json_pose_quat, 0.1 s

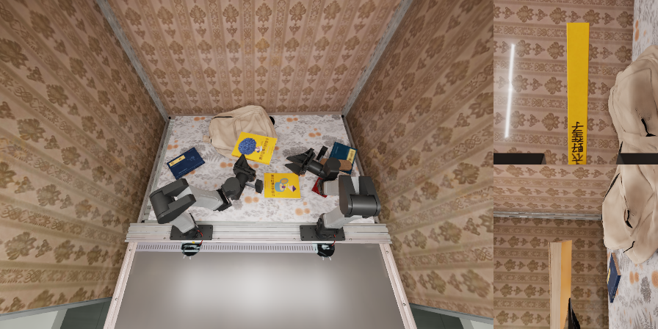R 287 -155 169, 57 82 0, 2 -2 -100, 63. L 306 60 193, 92 -40 3, 1 -5 -100, 12. Camera -171 4 956, 50 4 -87, 1 -100 -4
{"right": {"position": [0.287, -0.155, 0.169], "rotation": [0.671, -0.678, 0.204, -0.219], "gripper": 0.063}, "left": {"position": [0.306, 0.060, 0.193], "rotation": [0.380, -0.395, 0.573, -0.609], "gripper": 0.012}}

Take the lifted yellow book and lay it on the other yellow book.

{"right": {"position": [0.284, -0.151, 0.167], "rotation": [0.675, -0.675, 0.208, -0.211]}, "left": {"position": [0.303, 0.021, 0.176], "rotation": [0.387, -0.393, 0.549, -0.628], "gripper": 0.000}}
